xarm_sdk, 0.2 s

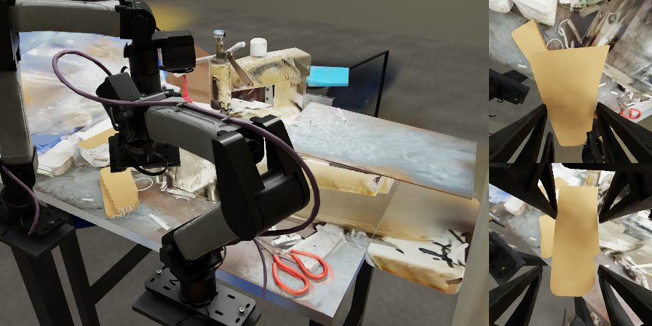R 134 -24 171, 53 44 -72, 64 -77 0, 76. L 208 21 182, 0 0 -100, 55 -83 0, 66. Camera -453 -579 677, 73 41 -55, 49 -87 0
right.set_servo_cartesian([133.7, -23.9, 171.3, -179.6, -43.7, 39.4])
right.set_gripper_position(723)
left.set_servo_cartesian([207.5, 20.8, 182.0, -179.9, 0.1, 33.4])
left.set_gripper_position(627)

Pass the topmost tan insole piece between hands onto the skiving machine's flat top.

right.set_servo_cartesian([139.8, -28.2, 176.3, -180.4, -44.1, 39.4])
right.set_gripper_position(679)
left.set_servo_cartesian([207.7, 20.9, 182.0, -179.9, 0.1, 33.5])
left.set_gripper_position(584)
